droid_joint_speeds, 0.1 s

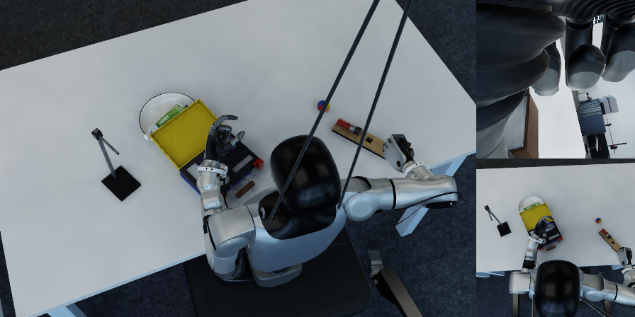R joints 41 -88 36 2 -74 53 -32, 194 -402 73, 42 -57 -71, 77 63 -5, 43, tips -38 67 132, -37 123 131, -32 75 77, -47 78 73, -57 80 60. L joints 5 3 -7 -8 -9 -10 -19, 297 32 200, 3 -88 47, 96 15 23, 34, tips 12 73 133, 11 120 131, 14 82 77, 29 84 75, 42 84 66. Camera -418 243 1305, 49 -14 -86, -28 -96 0

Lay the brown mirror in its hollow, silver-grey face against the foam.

[0.63, -0.66, -0.29, -0.51, 0.80, 0.26, -0.24, 1.00, 0.000, 0.000, 0.000, 0.000, 0.000, 0.000, 0.000, 0.000, 0.000, 0.000, 0.000, 0.000, 0.000, 0.000, 0.000, 0.00, 0.02, 0.02, 0.03, -0.02, -0.03, -0.02, 0.62, 0.000, 0.000, 0.000, 0.000, 0.000, 0.000, 0.000, 0.000, 0.000, 0.000, 0.000, 0.000, 0.000, 0.000, 0.000]
